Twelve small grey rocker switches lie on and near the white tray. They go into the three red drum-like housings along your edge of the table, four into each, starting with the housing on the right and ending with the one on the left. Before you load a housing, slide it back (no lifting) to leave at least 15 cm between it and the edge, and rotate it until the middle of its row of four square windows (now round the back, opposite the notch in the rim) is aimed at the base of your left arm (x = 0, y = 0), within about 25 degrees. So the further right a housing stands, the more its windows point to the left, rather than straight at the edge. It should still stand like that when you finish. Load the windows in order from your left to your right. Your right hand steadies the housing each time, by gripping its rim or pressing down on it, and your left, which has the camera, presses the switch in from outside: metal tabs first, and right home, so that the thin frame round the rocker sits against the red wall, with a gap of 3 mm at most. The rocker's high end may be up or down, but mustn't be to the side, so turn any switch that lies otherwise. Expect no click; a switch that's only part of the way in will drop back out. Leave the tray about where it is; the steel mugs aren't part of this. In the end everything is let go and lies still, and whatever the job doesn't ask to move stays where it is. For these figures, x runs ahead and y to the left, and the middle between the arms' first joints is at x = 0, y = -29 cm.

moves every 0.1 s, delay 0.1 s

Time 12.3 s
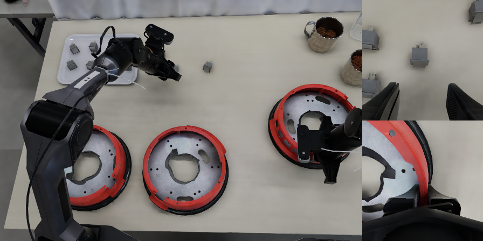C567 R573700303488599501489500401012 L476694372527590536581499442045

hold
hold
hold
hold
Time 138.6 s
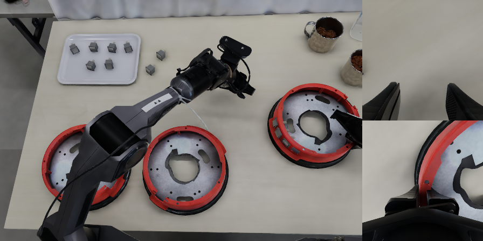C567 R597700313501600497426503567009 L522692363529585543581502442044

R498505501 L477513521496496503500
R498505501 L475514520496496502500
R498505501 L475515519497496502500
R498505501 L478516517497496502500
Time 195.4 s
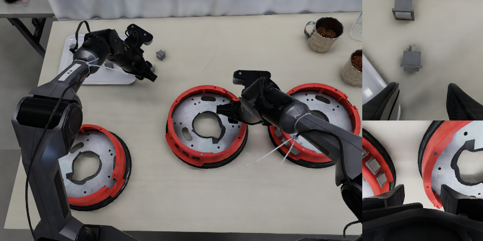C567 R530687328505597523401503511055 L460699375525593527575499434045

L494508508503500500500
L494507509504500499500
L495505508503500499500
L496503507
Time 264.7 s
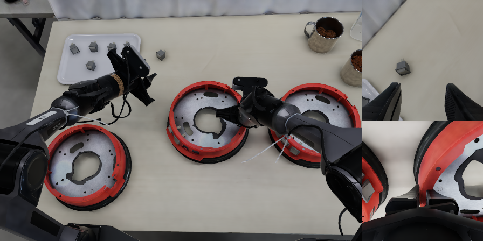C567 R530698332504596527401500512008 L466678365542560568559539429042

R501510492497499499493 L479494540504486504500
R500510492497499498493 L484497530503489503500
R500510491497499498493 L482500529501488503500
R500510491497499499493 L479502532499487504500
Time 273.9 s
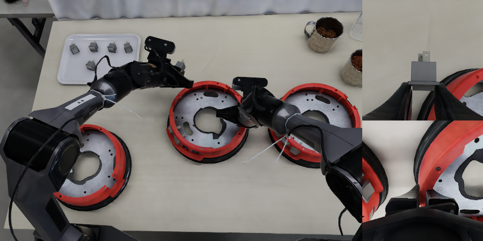C567 R530698332504596527401500512008 L488683361542573554587486452024

R501510492497499499493 L510479475509496495500
R500510492497499498493 L506480470510495495500
R500510491497499498493 L506478463512494495500
R500510491497499499493 L505482473509496496500
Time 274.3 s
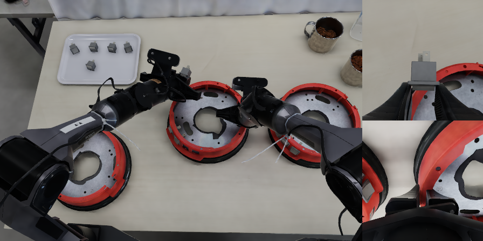C567 R530698332504596527401500512008 L491678351541565564589488455024

R500510492497499499493 L500487472507495496500
R501510492497499498493 L496491467507496497500
R500510492497499498493 L493493459507495498500
R500510491497499499493 L495494470506496498500
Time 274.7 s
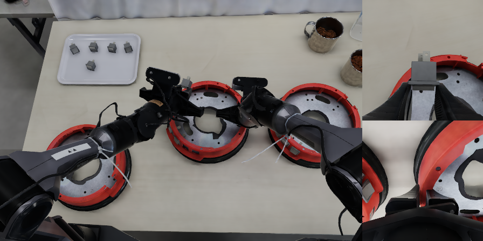C567 R530698332504596527401500512008 L491675341540559570590489458024

R500510492497499499493 L493499471504497499500
R501510492497499498493 L491504468503498501500
R500510491497499498493 L490508461502499503500
R500510492497499499493 L492506472
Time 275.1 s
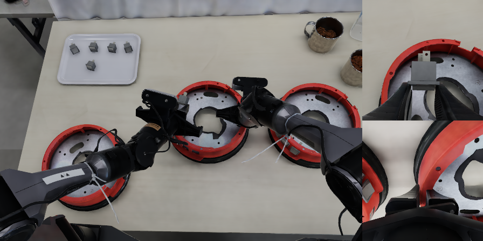C567 R530698332504596527401500512008 L489677330537557573592491461024

R501510492497499499493 L494510473499501503500
R501510492497499498493 L495515471498502504500
R500510491497499498493 L496520465496504506500
R500510491497499499493 L496515473497503504500
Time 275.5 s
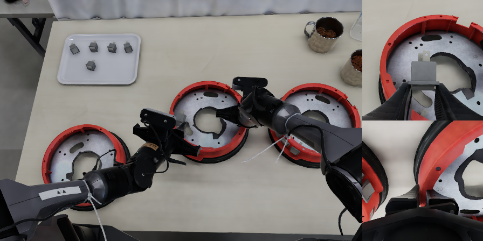C567 R530698332504596527401500512008 L487682320535561571591494460024

R500510492497499499493 L495516474497503505500
R501510492497499498493 L495519472497504506500
R500510492497499498493 L494523468496505507500
R500510492497499499493 L495518477497504506500
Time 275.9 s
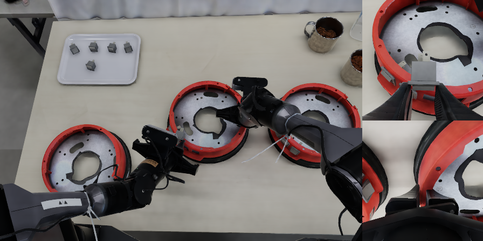C567 R530698332504596527401500512008 L486688311534566567590497457024

R500510492497499499493 L495520483497503505500
R500510492497499498493 L495523486498502505500
R500510491497499498493 L494525487498502505500
R501510492497499499493 L496521488499503504500
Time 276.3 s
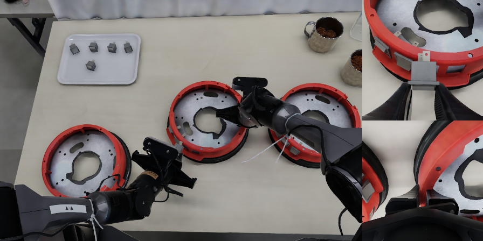C567 R530698332504596527401500512008 L484694306532570564589501455024

R501510492497499499493 L498514492500502503500
R500510492497499498493 L501512496
R500510491497499498493 L502511500500502501500
R500510491497499499493 L503511501
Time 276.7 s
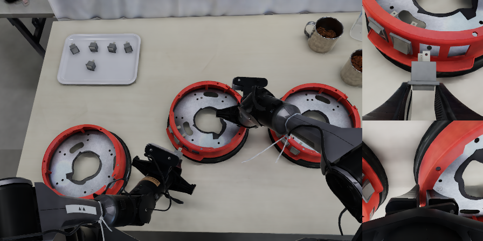C567 R530698332504596527401500512008 L484698304531571563589502454024

R500510492497499499493 L503510501
R501510492497499498493 L502509502
R500510492497499498493 L502506504
R500510492497499498493 L503504506
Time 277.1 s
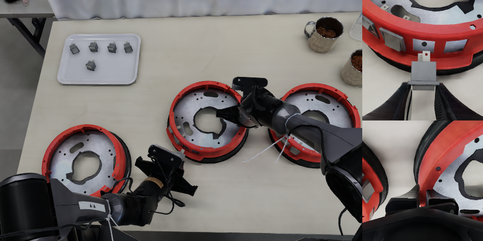C567 R530698332504596527401500512008 L485701304532572562588503453024

R500510492497499499493 L503502505
R501510492497500499493 L503500503
R501510492497499498493 L502500501
R500510491497499498493
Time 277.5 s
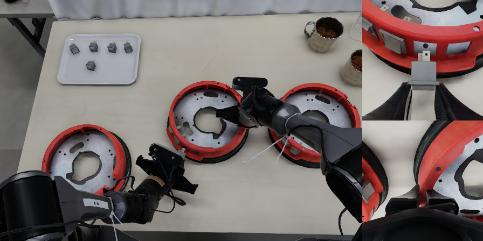C567 R530698332504596527401500512008 L485702305532571562588503453024

R500510491497499499493
R501510492497499499493
R501510492497499498493
R500510491497499498493
R500510491497499499493
R501510492497499499493
R501510492497499498493
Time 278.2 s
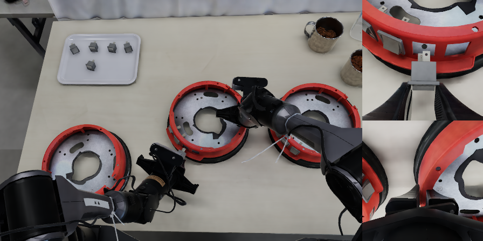C567 R530698332504596527401500512008 L485702305532571562588503452024

R500510491497499498493
R500510491497499499493
R500510492497499499493
R500510492497499498493 L500499501498500501500
R500510492497499498493 L501499501496500502500
R500510492497499499493 L501499500495500503500
R501510492497499499493 L501499498494500503500
R501510492497499498493 L501498499496500502500
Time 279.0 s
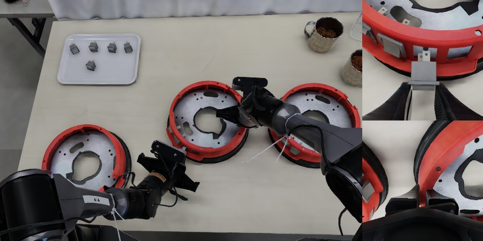C567 R530698332504596527401500512008 L485702306529574560588504453024

R500510491497499498493 L502499500497501501500
R500510491497499499493 L503498501
R500510492497499499493 L504498501
R500510492497499498493 L503498501
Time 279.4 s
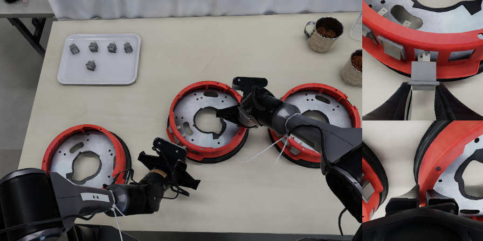C567 R530698332504596527401500512008 L486702307528576559588504453024

R500510492497499498493 L502498501
R501510492497499499493
R500510492497499499493 L501499498
R500510492497499498493 L501500498
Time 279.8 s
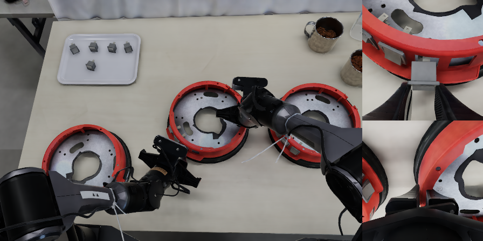C567 R530698332504596527401500512008 L486701308528576559588504453024

R500510491497499498493 L501500498
R501510492497499499493 L501499498
R500510492497499499493 L501499499
R500510492497499498493
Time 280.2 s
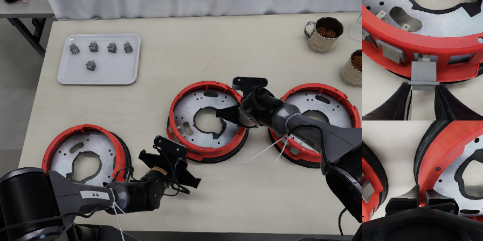C567 R530698332504596527401500512008 L486702307528577558588503452024

R500510491497499498493
R501510491497499499493
R500510492497499499493
R500510492497499498493
R500510491497499498493
R501510492497499499493
R500510492497499499493 L501499500499500498500
R500510492497499498493 L501499501498500497500
R500510491497499498493 L501500501498500497500
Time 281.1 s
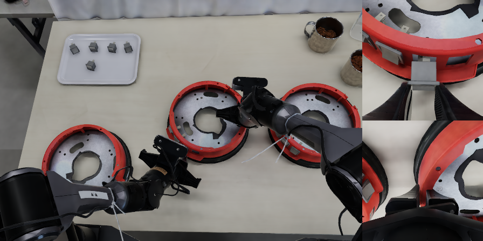C567 R530698332504596527401500512008 L487701308530576557588502452024

R500510492497499499493 L501501500
R500510492497499499493 L501502499
R501510492497499498493 L501504499
R500510492497499498493 L502505498
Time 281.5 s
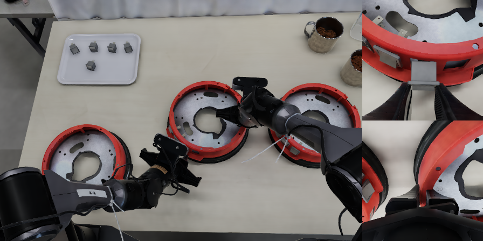C567 R530698332504596527401500512008 L487701308532576557588499452024

R500510491497499499493 L502506498
R500510492497499499493 L502506499
R500510492497499498493 L502506499
R500510491497499498493 L502504501
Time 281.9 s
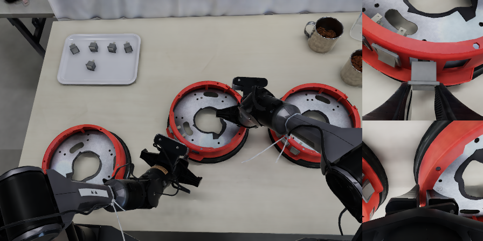C567 R530698332504596527401500512008 L488701308532576557588499453024

R500510492497499499493 L502503501
R501510492497499499493 L502502502
R500510492497499498493 L502501503
R500510491497499498493 L501501504
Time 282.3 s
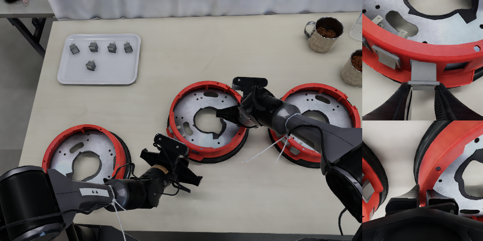C567 R530698332504596527401500512008 L488701309532576557588499453024

R500510491497499499493 L501501504
R500510492497499499493 L500501502498502502500
R501510492497499498493 L499501501496504503500
R500510492497499498493 L499500501495506504500
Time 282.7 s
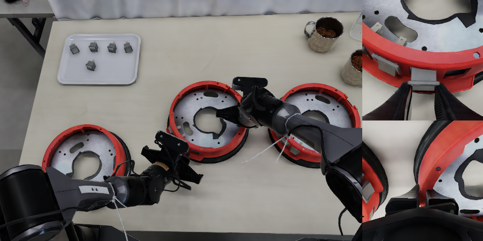C567 R530698332504596527401500512008 L488701310532577555587500450024

R500510491497499499493 L499499501494507504500
R500510492497499499493 L500499501495505503500
R501510492497499498493 L500500501496504502500
R500510492497499498493 L501500501497503502500
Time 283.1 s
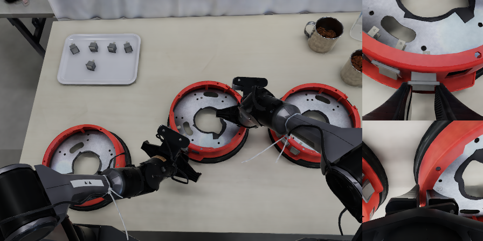C567 R530698332504596527401500512008 L488701310532581549583500445024

R500510492497499499493 L501500501497503502500
R501510492497499499493 L501499501497503502500
R501510492497499498493 L501500501497502501500
R500510491497499498493 L501500501497502501500
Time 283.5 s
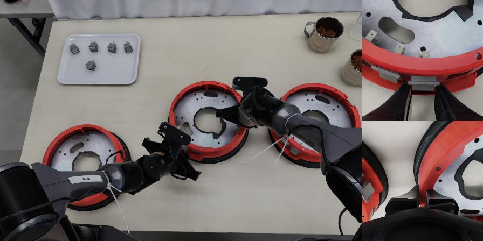C567 R530698332504596527401500512008 L488701311532583545581500442024

R500510491497499499493 L502500500
R501510492497499499493 L503500500
R500510492497499498493 L503500500498501500500
R500510491496499498493
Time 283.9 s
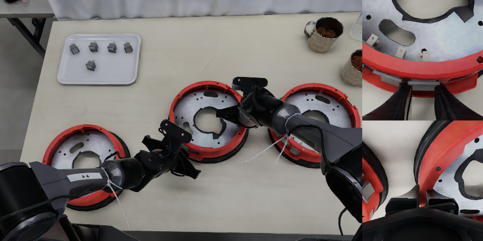C567 R530698332504596527401500512008 L488700312532584544581501441024

R500510491497499499493
R500510492497499499493
R500510492497499498493
R500510492497499498493
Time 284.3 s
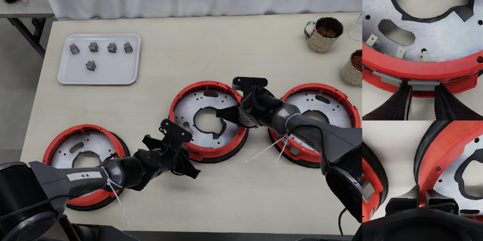C567 R530698332504596527401500512008 L488700312531584544580501441023

R501510492497499499493
R501510492497499499493
R500510492497499498493
R500510491497499498493
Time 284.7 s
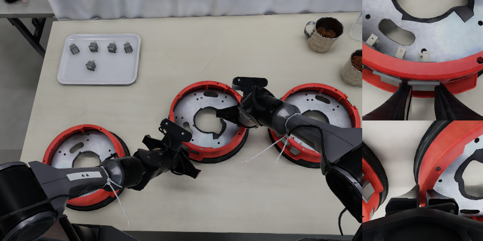C567 R530698332504596527401500512008 L488700312532584543581500441023

R500510491497499499493
R500510492497499499493
R500510492497499498493
R500510491497499498493
R500510492497499499493 L502500499
R501510492496499499493 L503500498
R501510492497499498493 L502500499500500500514
R500510491497499498493 L502500500500500500505
R500510491497499498493
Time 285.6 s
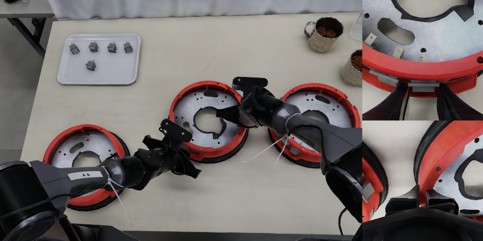C567 R530698332504596527401500512008 L489701311532585543581500441032

R500510491496499499493
R500510491496499498493
R500510491497499498493
R500510492497499498493
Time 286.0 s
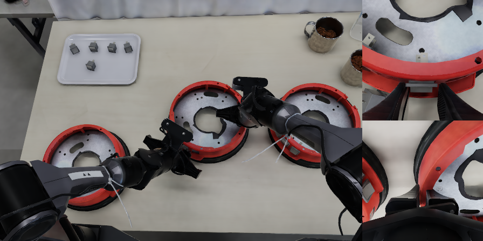C567 R530698332504596527401500512008 L489701311532585543581499441029

R500510491496499499493 L498499497
R500510491496499498493 L496499495
R500510491497499498493 L492500493501500500505
R500510492497499498493 L488501491501499501505
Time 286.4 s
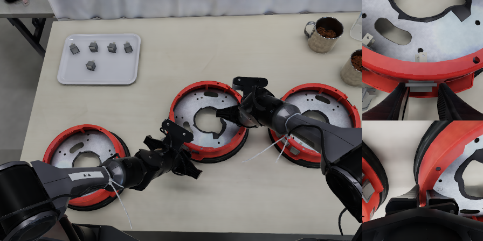C567 R530698332504596527401500512008 L489700311532584543581499441030

R500510491496499498493 L487502492
R500510491496499499493 L488503493
R500510491497499498493 L490503496500499501494
R500510491497499498493 L491503498500499501494
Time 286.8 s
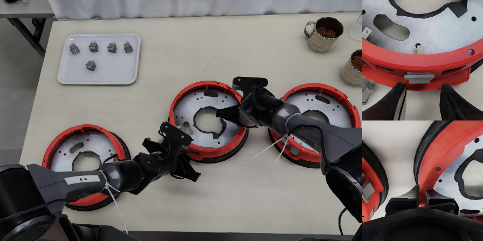C567 R530698332504596527401500512008 L488700309533584543581499441031

R500510491496499499493 L493503499499499501488
R500510491496499499493 L494503501499499502488
R500510491497499498493 L495503502499499502488
R500510491497499498493 L497503503499499501490
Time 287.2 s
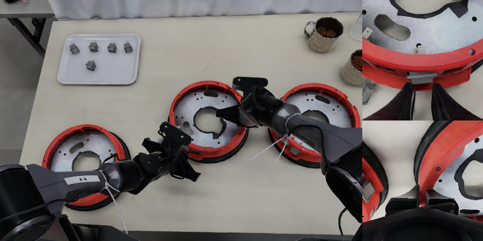C567 R530698332504596527401500512008 L488700310532584544581499441014

R500510491496499499493 L499503503499500501492
R500510491496499498493 L500502503
R500510491497499498493 L500503501
R501509492497499498493 L499502501
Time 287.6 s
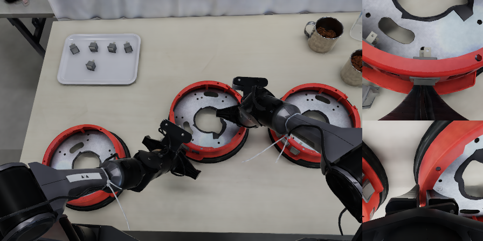C567 R530698332504596527401500512008 L488700311531584544581501441002

R500509492497499499493 L497502498
R500510492497499498493 L495501496
R500509492497499498493 L494501494
R500509492497499499493 L494501495
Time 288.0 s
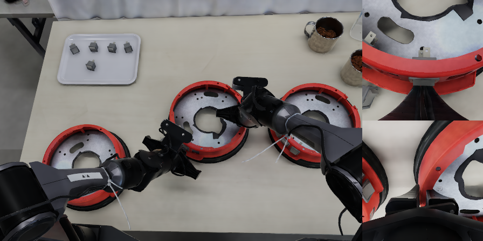C567 R530698332504596527401500512008 L488700311531584544581500441002

R500510492497499499493 L493502495
R500509492497499498493 L494502495
R500510492497499498493 L494502495
R500509492497499499493 L494502495
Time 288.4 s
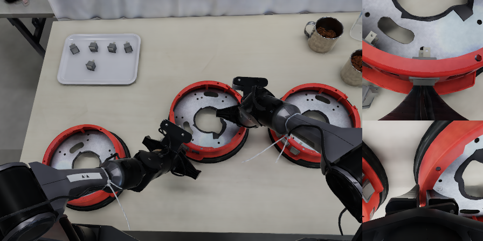C567 R530698332504596527401500512008 L488700311531584544581500442002

R500509492497499499493 L493502496
R500510492497499498493 L494502496
R500509492497499499493 L496502497
R500510492497499499493 L498501499
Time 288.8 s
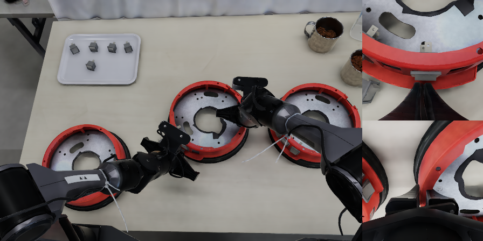C567 R530698332504596527401500512008 L487701310531585543581500442002

R500510492497499498493
R500509492497499499493
R500509492497499499493
R500509492497499498493
R500510492497499499493 L500500500502500499533
R500510492497499499493 L500499500503500498533
